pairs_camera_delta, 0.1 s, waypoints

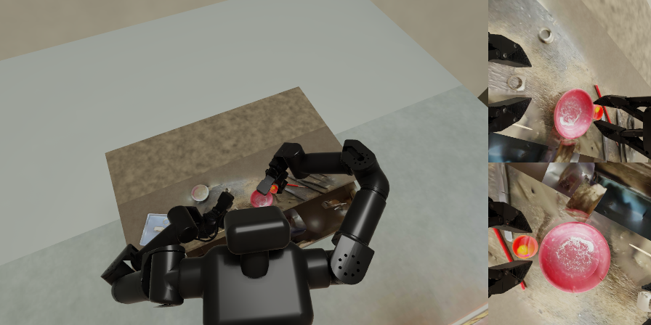R 140 120 1352, 0 49 87, -80 -52 29, 44. L -38 207 1298, 42 -10 90, 79 54 -30, 48. Camera 1254, -1 -49 -87

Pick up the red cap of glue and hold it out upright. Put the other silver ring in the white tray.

R: position x=+0 y=+2 z=+2 rotation rx=-0.1 ry=+0.2 rz=+0.2 grip=-44 | L: position x=-1 y=+3 z=+1 rotation rx=-0.2 ry=-0.1 rz=+0.0 grip=-48
